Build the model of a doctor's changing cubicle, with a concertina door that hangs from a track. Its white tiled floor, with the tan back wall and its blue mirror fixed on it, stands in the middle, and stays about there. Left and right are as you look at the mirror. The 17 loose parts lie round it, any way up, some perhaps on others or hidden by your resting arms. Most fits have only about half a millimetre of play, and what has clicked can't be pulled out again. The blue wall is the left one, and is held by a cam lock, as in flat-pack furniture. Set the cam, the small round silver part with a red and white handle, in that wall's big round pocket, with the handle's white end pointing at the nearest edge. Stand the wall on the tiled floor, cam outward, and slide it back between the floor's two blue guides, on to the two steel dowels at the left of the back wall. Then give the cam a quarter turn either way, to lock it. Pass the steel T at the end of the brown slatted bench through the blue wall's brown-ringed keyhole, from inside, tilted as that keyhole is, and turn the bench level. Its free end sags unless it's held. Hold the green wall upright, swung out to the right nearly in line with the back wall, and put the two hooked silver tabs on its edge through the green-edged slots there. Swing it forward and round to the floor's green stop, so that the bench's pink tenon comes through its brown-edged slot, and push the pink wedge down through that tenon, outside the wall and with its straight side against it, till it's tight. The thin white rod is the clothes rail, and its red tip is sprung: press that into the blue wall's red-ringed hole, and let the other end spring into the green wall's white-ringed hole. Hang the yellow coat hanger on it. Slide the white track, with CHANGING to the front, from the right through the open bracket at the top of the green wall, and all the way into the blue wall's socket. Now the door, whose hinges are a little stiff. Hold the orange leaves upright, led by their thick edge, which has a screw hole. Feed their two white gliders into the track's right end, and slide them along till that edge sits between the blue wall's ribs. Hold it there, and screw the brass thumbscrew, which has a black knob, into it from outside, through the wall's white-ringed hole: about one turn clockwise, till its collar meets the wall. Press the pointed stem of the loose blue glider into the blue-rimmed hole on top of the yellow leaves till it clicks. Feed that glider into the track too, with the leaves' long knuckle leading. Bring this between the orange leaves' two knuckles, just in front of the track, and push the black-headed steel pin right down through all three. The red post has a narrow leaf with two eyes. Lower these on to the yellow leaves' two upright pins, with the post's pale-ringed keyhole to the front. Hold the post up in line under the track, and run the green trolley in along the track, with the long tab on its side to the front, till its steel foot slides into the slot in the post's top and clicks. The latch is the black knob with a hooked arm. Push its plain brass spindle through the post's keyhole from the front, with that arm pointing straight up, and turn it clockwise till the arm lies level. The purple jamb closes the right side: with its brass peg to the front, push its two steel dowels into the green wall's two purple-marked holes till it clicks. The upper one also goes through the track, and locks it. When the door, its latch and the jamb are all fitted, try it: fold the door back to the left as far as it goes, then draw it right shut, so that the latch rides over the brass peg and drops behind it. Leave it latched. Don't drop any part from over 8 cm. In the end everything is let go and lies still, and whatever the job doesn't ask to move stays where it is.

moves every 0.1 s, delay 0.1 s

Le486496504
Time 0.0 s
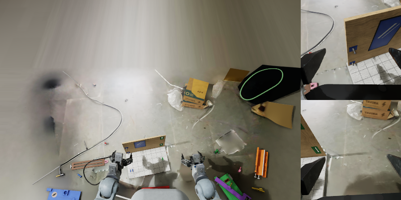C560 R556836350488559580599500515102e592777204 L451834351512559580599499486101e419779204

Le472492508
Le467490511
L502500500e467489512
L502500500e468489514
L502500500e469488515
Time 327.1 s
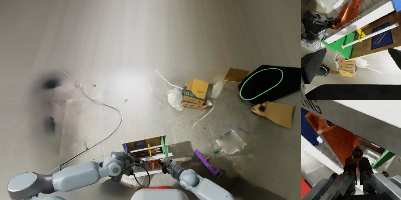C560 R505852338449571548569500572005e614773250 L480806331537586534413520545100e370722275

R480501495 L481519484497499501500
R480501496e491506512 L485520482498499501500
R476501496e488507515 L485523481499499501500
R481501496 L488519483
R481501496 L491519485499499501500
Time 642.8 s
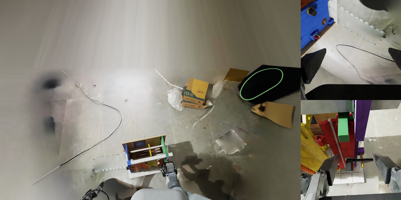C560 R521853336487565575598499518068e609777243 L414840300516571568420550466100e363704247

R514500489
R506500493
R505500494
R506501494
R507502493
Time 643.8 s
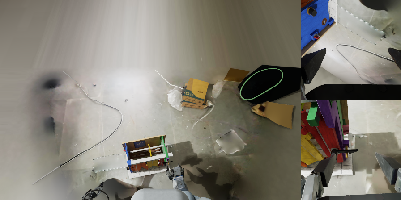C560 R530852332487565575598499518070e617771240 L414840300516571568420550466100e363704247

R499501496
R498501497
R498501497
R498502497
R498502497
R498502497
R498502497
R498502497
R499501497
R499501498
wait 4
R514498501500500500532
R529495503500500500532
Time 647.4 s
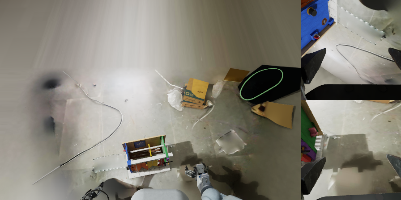C560 R562847335486565575598499519101e635745239 L414840300516571568420550466100e363704247

hold
hold
hold
hold
hold
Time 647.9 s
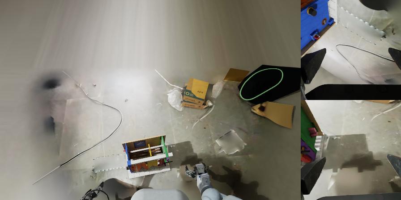C560 R562847335486565575598499518101e635745239 L414840300516571568420550466100e363704247

hold
hold
hold
hold
hold
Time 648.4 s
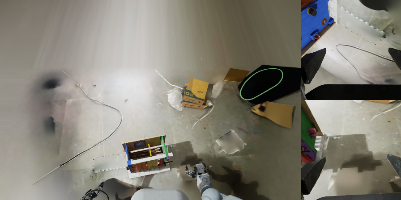C560 R562847335486565575598499518101e635745239 L414840300516571568420550466100e363704247

hold
hold
hold
hold
hold
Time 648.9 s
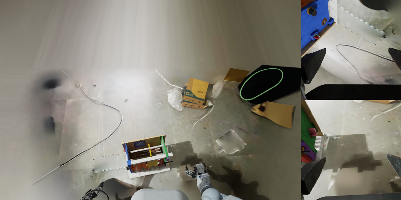C560 R562847335486565575598499518101e635745239 L414840300516571568420550466100e363704247

done
